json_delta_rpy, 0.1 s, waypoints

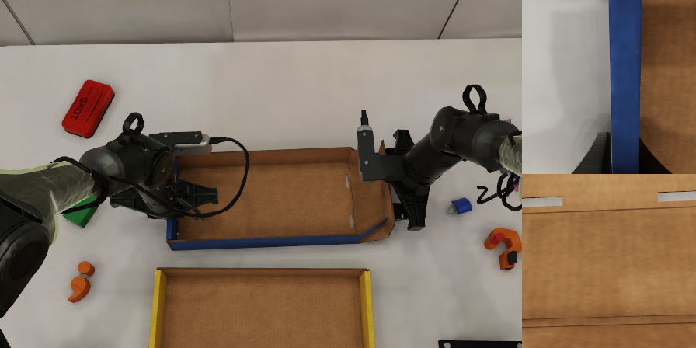R 315 -207 19, -2 21 -98, 100 4 -1, 70. L 286 153 23, 2 1 -100, 4 -100 -1, 8. Camera -9 -11 857, 40 2 -92, 0 -100 -2

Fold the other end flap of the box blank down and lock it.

{"right": {"position": {"x": 1.9, "y": 20.4, "z": 18.5}, "rotation": {"roll": 1.0, "pitch": 0.1, "yaw": -0.2}}, "left": {"position": {"x": -5.1, "y": 1.5, "z": -10.1}, "rotation": {"roll": 0.4, "pitch": 1.2, "yaw": -0.4}, "grip": 0.00}}
